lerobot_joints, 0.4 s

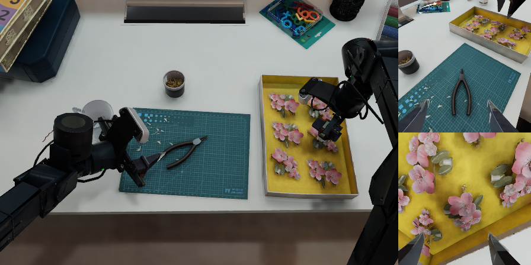R joints -5 117 101 -77 -4 -53, 378 -325 78, -8 7 -99, 75 -66 -10, 68. L joints -23 74 42 0 30 19, 310 81 147, 47 -74 -48, -84 -54 1, 63. Camera -3 -5 851, 43 -2 -90, -1 -100 2
{"right_j1.pos": -4.6, "right_j2.pos": 116.7, "right_j3.pos": 101.3, "right_j4.pos": -77.1, "right_j5.pos": -3.6, "right_j6.pos": -53.3, "right_grip.pos": 77, "left_j1.pos": -23.0, "left_j2.pos": 74.4, "left_j3.pos": 41.7, "left_j4.pos": 0.0, "left_j5.pos": 29.7, "left_j6.pos": 19.4, "left_grip.pos": 72}

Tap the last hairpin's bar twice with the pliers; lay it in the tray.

{"right_j1.pos": -5.1, "right_j2.pos": 104.4, "right_j3.pos": 98.1, "right_j4.pos": -83.2, "right_j5.pos": -9.2, "right_j6.pos": -53.5, "right_grip.pos": 77, "left_j1.pos": -23.0, "left_j2.pos": 74.4, "left_j3.pos": 41.7, "left_j4.pos": 0.0, "left_j5.pos": 29.7, "left_j6.pos": 19.4, "left_grip.pos": 73}
